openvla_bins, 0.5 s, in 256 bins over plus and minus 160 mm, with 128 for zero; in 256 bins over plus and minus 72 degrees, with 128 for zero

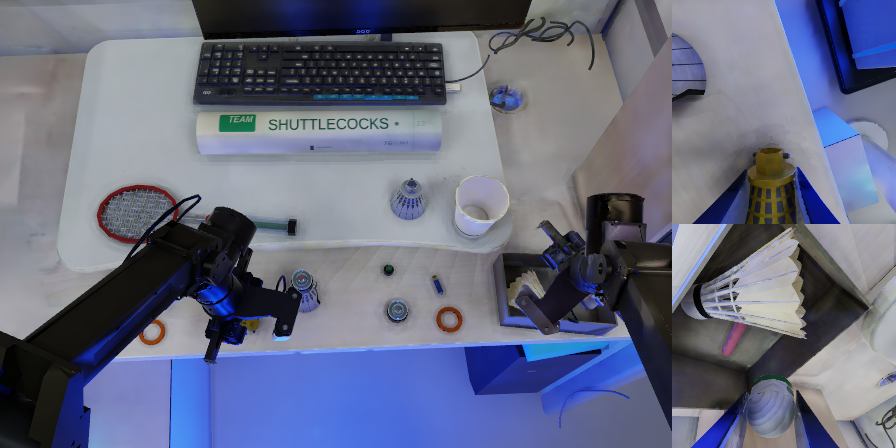R 337 65 873, 8 7 99, -63 -77 11, 30. L -137 145 908, 18 47 87, -26 87 -42, 31. Camera 909, -1 -43 -90

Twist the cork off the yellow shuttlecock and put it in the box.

131 142 159 129 128 126 0 128 128 128 128 128 128 0
